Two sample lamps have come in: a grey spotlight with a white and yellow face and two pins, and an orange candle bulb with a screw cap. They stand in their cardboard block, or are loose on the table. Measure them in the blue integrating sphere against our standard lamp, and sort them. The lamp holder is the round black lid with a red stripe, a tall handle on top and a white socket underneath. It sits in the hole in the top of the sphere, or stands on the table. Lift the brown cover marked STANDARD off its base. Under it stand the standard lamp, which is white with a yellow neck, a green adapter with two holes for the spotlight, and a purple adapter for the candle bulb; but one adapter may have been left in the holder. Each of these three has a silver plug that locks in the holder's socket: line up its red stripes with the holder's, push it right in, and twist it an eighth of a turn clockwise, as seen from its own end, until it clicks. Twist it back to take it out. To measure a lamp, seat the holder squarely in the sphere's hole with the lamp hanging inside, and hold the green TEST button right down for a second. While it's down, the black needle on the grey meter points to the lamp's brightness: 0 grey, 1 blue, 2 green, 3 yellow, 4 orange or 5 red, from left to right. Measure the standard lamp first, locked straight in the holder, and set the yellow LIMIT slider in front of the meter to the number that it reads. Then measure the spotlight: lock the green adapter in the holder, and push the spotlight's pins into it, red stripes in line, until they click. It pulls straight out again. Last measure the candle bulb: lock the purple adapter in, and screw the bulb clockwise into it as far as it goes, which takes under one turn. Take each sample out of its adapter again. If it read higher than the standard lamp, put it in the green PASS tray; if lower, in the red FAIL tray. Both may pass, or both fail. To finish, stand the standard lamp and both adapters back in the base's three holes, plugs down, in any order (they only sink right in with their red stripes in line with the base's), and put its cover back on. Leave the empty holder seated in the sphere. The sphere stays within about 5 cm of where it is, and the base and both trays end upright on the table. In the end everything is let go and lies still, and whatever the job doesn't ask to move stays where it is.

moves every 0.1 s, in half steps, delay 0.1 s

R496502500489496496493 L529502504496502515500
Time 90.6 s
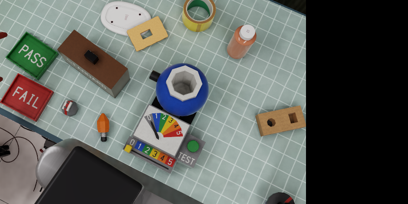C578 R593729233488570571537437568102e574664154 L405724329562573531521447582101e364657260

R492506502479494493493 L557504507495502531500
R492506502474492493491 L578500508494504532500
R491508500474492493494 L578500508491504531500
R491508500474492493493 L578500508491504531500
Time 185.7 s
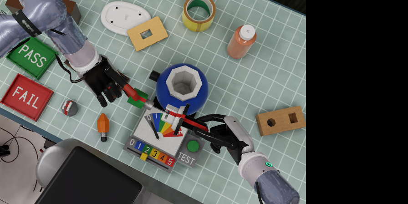C578 R526703281410501544531572562025e576639184 L493706296589507454496600508035e414652290

L509492491485496492490
L509492491485494492490
L505494493491496495490
L501496497
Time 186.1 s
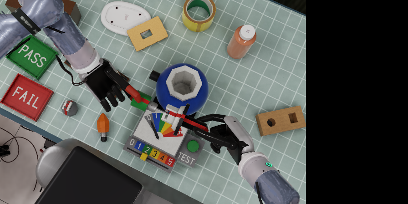C578 R526703281410501544531572562025e576639184 L494705294590500457500600499035e414654290

L499496498
hold
hold
hold
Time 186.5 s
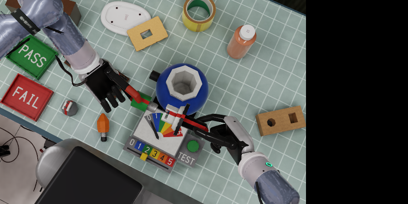C578 R526703281410501544531572562025e576639184 L494705294590500457500600499035e414655290

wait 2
L506500499499498498490
L512500496500498496490
L510500493
L510500493502498495490
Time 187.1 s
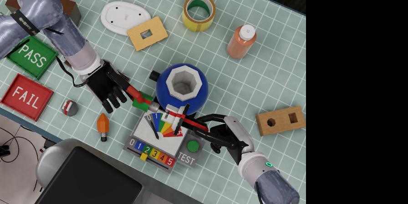C578 R526703281410501544531572562025e576639184 L495704293591498458502600499035e413655290

L513500494502496495490
L511500495
L513500494
L514502493
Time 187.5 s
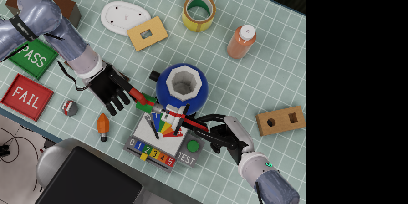C578 R526703281410501544531572562025e576639184 L497704293591496460504600499035e411656290

L512502492
L511502495
L513502494
L511502495
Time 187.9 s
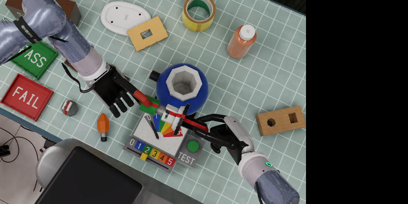C578 R526703281410501544531572562025e576639184 L499704292591496460504600500035e412656290

L513500494
L516500492
L514500493
L514500493
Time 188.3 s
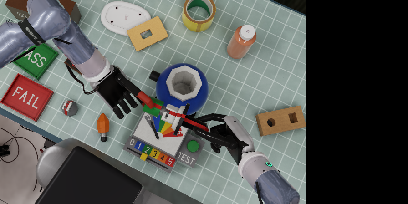C578 R526703281410501544531572562025e576639184 L502705291591496460504600500035e414656290

L514500493
L514500493
L508500494
L504500496
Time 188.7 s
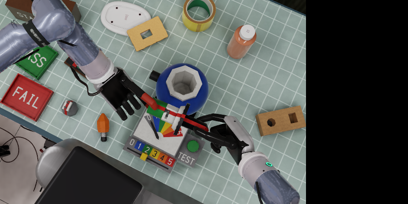C578 R526703281410501544531572562025e576639184 L503705290591497460503600500035e415657290

L504498496
L505498497
L505498497
L504498498
L503498496
L503498496
L502498499516500492490
L501498502530500485490
L501496502536502482490
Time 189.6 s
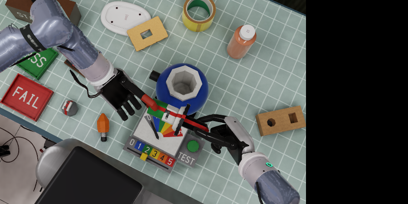C578 R527703281410501544531572562025e576639184 L503705290591497460508599510035e410657290

L501496502537502484490
L501494502537500484490
L501494502539500483490
L501496502538502481490
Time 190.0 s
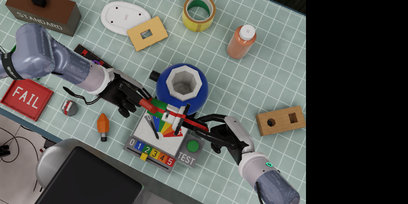C578 R527703281410501544531572562025e576639184 L503705290591498459518592535035e399658287

L503496501538502481490
L502496499536500482490
L502496499537502484490
L502496499537502484490
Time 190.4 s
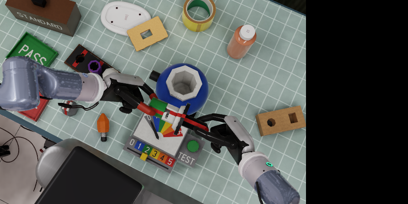C578 R526703281410501544531572562025e576639184 L503705291591498458527579554035e392660284

L502496499536502482490
L502496499522502489490
L504496498507502496490
L504496500
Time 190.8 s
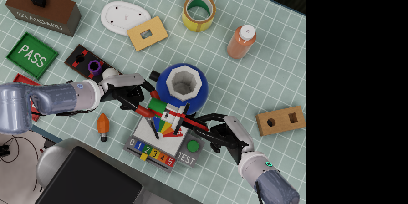C578 R526703281410501544531572562025e576639184 L503705291590498457533566567035e388664281

L503496501
L503496501
L503496501
L503496501
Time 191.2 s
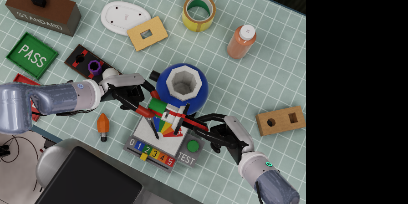C578 R526703281410501544531572562025e576639184 L503705291590499457534566568035e388664281

L502496499
L502496499501500497528
L503496501501500497528
L503496501502500499521
R504498504 L496506502501498502506
R504498504 L496504502
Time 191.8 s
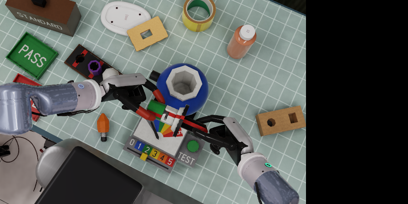C578 R526703280410501543531573561025e576639184 L504704291590497456535565568052e388665281

R502498504 L498504501
hold
L472508512502504504500
L444512523503506505500
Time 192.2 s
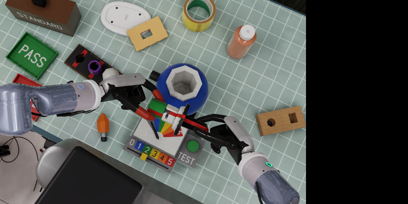C578 R526703281410501544531572562025e576639184 L502704290589499454536564568052e385664280

L432514534503502505500
L436522525511508508500
L438532519517514512500
L456526515512510510500
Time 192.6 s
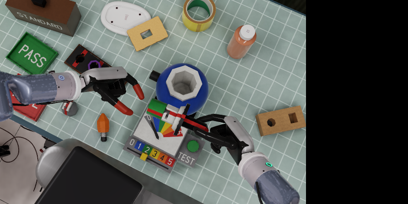C578 R526703281410501544531572562025e576639184 L489709295584509447538560570052e378659275

L458528514513510509500
L448534512519518511500
L455528513511510508500
L457526512512508507505
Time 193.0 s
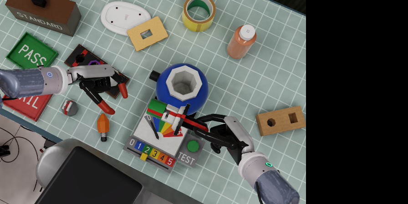C578 R526703281410501544531572562025e576639184 L481715297578520441541555572052e374657272

L447534511521514512505
L457528512514508511500
L457528512516506510500
L448534512524508513500
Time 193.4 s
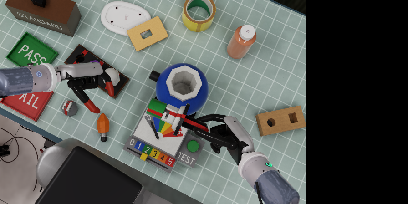C578 R526703281410501544531572562025e576639184 L472720299571533438543549576054e371656269

L457528508517506512500
L458526505519506511506
L449532510529506513506
L460528504519504511500
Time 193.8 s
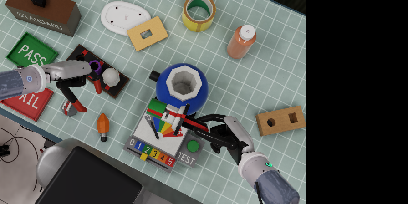C578 R526703281410501544531572562025e576639184 L462727302564549441543540581056e367657264

L466524503521504510500
L454530507529502513500
L444538508534500514506
L446536509534500514506
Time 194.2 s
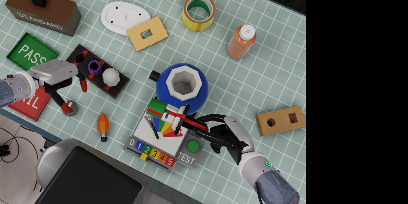C578 R526703281410501544531572562025e576639184 L452733303558565451542528586057e362662255

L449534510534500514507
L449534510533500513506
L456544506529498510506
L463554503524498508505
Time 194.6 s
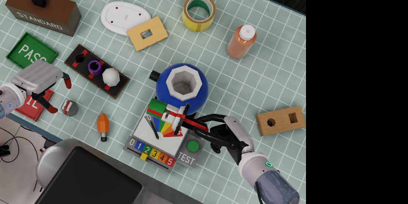C578 R526703281410501544531572562025e576639184 L440742306548583471540508591062e360676238

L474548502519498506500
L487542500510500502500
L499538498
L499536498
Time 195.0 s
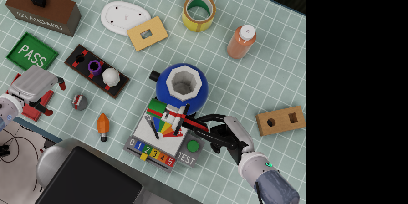C578 R526703281410501544531572562025e576639184 L436750307546586479540501592062e363684228

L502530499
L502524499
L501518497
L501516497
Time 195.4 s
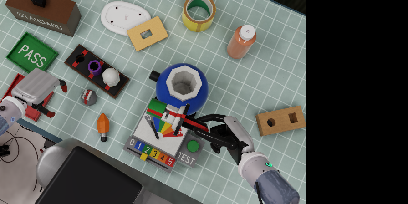C578 R526703281410501544531572562025e576639184 L436755307546586479540501592062e365687227

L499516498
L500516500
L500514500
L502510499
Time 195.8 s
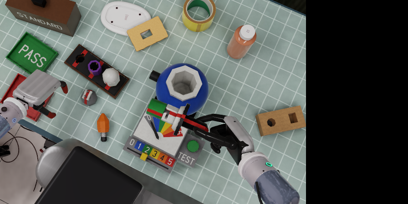C578 R526703281410501544531572562025e576639184 L435759307546586479540501592062e366689226

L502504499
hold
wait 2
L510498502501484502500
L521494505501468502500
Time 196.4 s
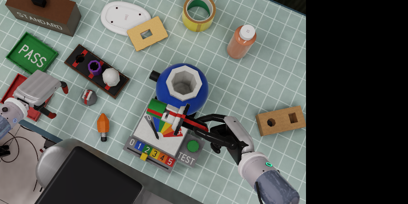C578 R526703281410501544531572562025e576639184 L436760307546587481536502593062e370693224

L529486508502460499500
L528486511502460499500
L527490509501460497500
L529494508499462498500e572544505
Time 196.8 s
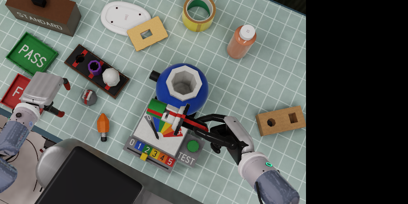C578 R526703281410501544531572562025e576639184 L440758309548587493513501599062e383705217

L529498508499462498500e528524557
L524502508503466505500
L518508505501468506500
L517510503500472504500e526506598
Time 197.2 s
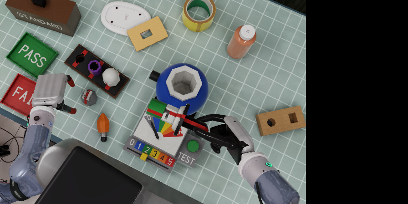C578 R526703281410501544531572562025e576639184 L446758311550586509482501598062e393711228

L513508505500478504500e527500587
L504504503500490504500
L504504503499490503500
L506508504499482503500e530496552
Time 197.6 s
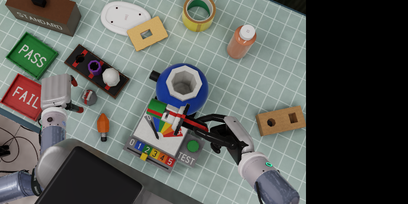C578 R526703281410501544531572562025e576639184 L447759312547587514470500596062e398712242

L513508503498480501500e539492565
L508506503499482503500
L502504504501490502500
Le507492523
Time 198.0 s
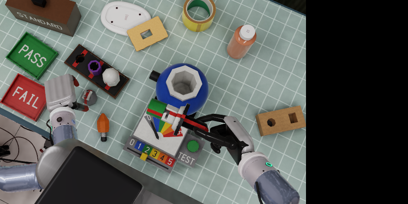C578 R526703281410501544531572562025e576639184 L450760313545587520460500591062e404711250

Le501492520
hold
hold
hold
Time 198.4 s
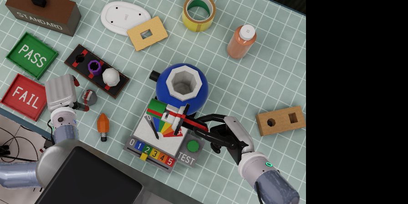C578 R526703281410501544531572562025e576639184 L450760313545587520459500591062e404710252

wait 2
L497522499502500495500
L497542499504500489500
L496544497505500491500
L497534499503500492500e486486522
L499528498501502493500e490482534
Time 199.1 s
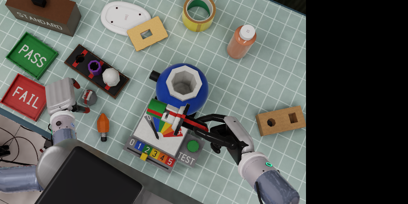C578 R526703281410501544531572562025e576639184 L450768312553582523458502591062e402710250

L495522503504504498500
L498514501
L504512500e506492521
L508510503e512488530
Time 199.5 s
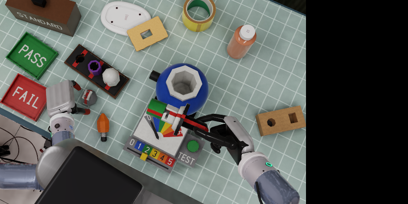C578 R526703281410501544531572562025e576639184 L449771313554581524459501591062e401708254

L506512504
L504510504
L509512500
L507508501499500498460e511492517
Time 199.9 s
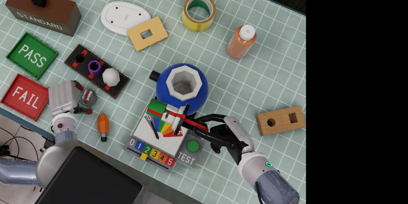C578 R526703281410501544531572562025e576639184 L450774313553581524459500591062e403707257

L504502500499500498460e507490519
L498498501501500502461
L500498500500500500460
L502500499500500500460
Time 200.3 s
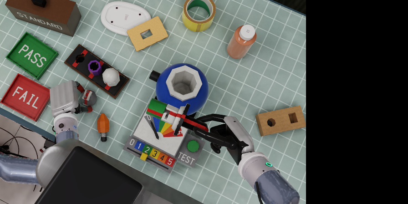C578 R526703281410501544531572562025e576639184 L451774313554581524459501591045e404706259

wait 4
L496490497499506503490
L491480495498514505490
L487478495496524511490
L483482493495532513490e458454541
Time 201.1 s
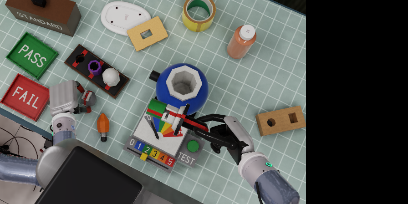C578 R526703281410501544531572562025e576639184 L450771312552584517468501595045e400702262

L485484492496536515490e459448543
L483486493497536517490
L488488493498534519490
L488490493499534521490
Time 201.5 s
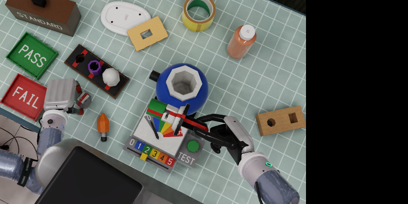C578 R526703281410501544531572562025e576639184 L447769311545589504490500599045e393694268

L489492492501534520490
L488494493502532521490
L488494493503532523490
L489494492503532523490
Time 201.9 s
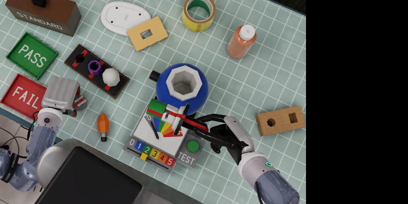C578 R526703281410501544531572562025e576639184 L445767309531595496513500599045e390687273

L489494492505530524490
L490494494510528524490
L490494494510528524490
L489494492510528524490
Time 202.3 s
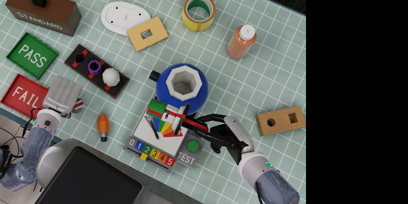C578 R526703281410501544531572562025e576639184 L443766307512599496534500594045e391682276

L490494494512528523490
L489496492512528523490
L489496492514528524490
L490496494516526523490
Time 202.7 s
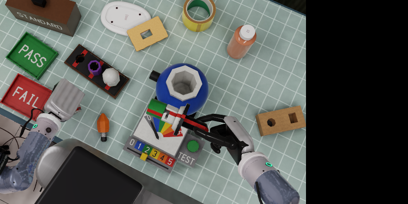C578 R526703281410501544531572562025e576639184 L440765306494600504553500585045e393681278

L492498493517526521490
L491498491520526522490
L489500492520526522490
L491500491519526520490
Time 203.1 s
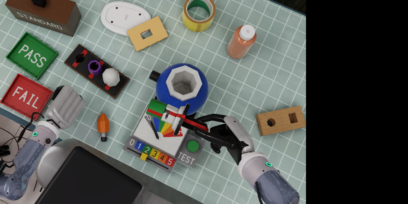C578 R526703281410501544531572562025e576639184 L438765305480596519568499573045e395683278

L490502494521526521490
L492504493522524518490
L491508491524524517490
L491508491526524516490
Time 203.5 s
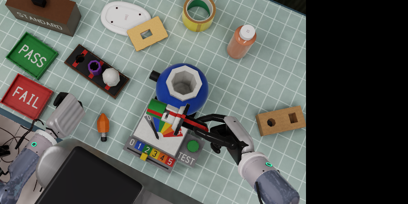C578 R526703281410501544531572562025e576639184 L437765304472588539581499559045e397687276

L491510491525524514490
L489510492527524514490
L489510492528524515490
L491510491526524516490
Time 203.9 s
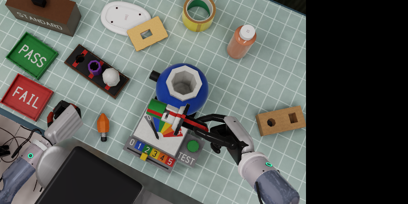C578 R526703281410501544531572562025e576639184 L435767302472573562591499542045e397694271

L495512494516514510490
L496514497506506504490
L499514498
L499510498501502502533
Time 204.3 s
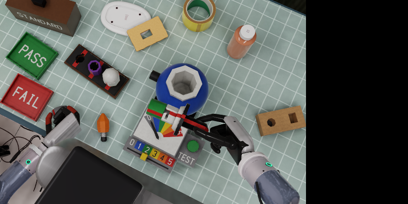C578 R526703281410501544531572562025e576639184 L434769302474567569593500536045e397697268

L501504497500500500533
L500502500500500500523
L500500500500500500507
hold
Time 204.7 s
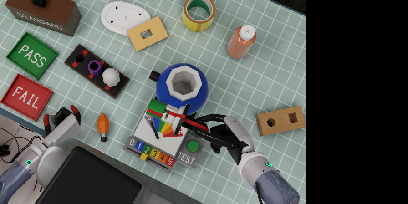C578 R526703281410501544531572562025e576639184 L434769302474567570594500535066e397697267

hold
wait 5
L502486495488500495500
L504472489476500492500
L500476496470500488500
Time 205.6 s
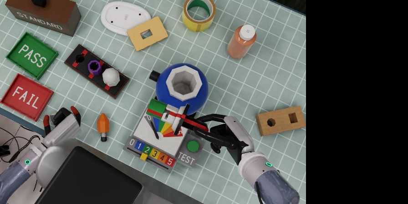C578 R526703281410501544531572562025e576639184 L434768300475572565594500535066e397695270

L498490501464500486500
L495496503463502489500
L497494504466502490500
L496494504466500490500
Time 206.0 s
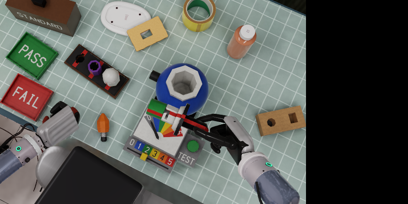C578 R526703281410501544531572562025e576639184 L435766300485590541593499536066e396681279

L496496504465502488500
L494498505466502490500
L492498506469502491500
L493498508468502489500
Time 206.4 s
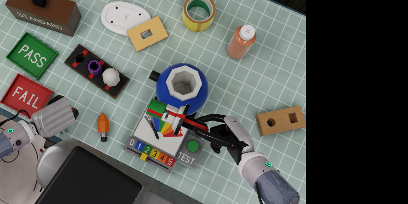C578 R526703281410501544531572562025e576639184 L435766299494598518593499536067e396670284

L494500510466502490500
L492500511469504491500
L492502511469504491500
L492504511469504491500
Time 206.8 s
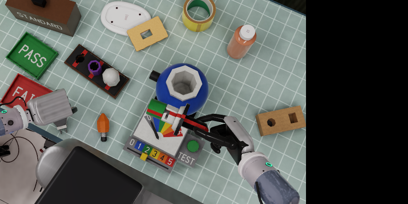C578 R526703281410501544531572562025e576639184 L435766299506599487593500537067e398663286

L493504512468504489500
L492504511468502489500
L493506508470504488500
L496506504468504489500
